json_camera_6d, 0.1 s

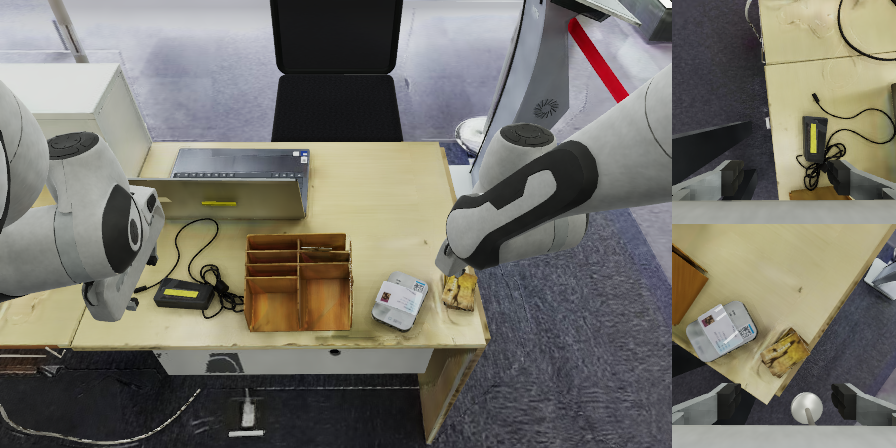R 255 62 837, 0 65 76, 82 -43 37, 78. L -317 91 755, -1 65 76, 10 -75 65, 73. Camera 807, 1 -65 -76
{"right": {"position": [0.255, 0.062, 0.837], "rotation": [-0.571, -0.627, 0.529, 0.821, -0.435, 0.371], "gripper": 0.078}, "left": {"position": [-0.317, 0.091, 0.755], "rotation": [-0.995, -0.083, 0.056, 0.099, -0.752, 0.651], "gripper": 0.073}}

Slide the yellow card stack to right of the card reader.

{"right": {"position": [0.254, 0.060, 0.841], "rotation": [-0.581, -0.623, 0.525, 0.814, -0.438, 0.381], "gripper": 0.078}, "left": {"position": [-0.317, 0.091, 0.755], "rotation": [-0.995, -0.083, 0.056, 0.100, -0.752, 0.652], "gripper": 0.074}}
